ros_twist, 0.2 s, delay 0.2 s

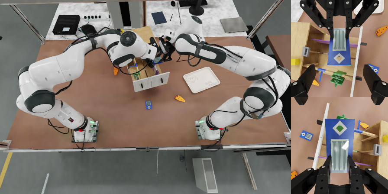R 381 -97 403, 2 48 -88, 87 42 25, 34. L 330 -28 459, 40 -28 -87, -87 -42 -26, 88. Camera -274 -8 1192, 41 1 -91, -1 -100 -2

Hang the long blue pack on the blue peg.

right_twist: {linear: {x: 0.002, y: -0.001, z: 0.003}, angular: {x: 0.00, y: 0.00, z: 0.00}}
right_gripper: {position: 0.000}
left_twist: {linear: {x: 0.000, y: 0.000, z: 0.000}, angular: {x: 0.00, y: 0.00, z: 0.00}}
left_gripper: {position: 0.088}
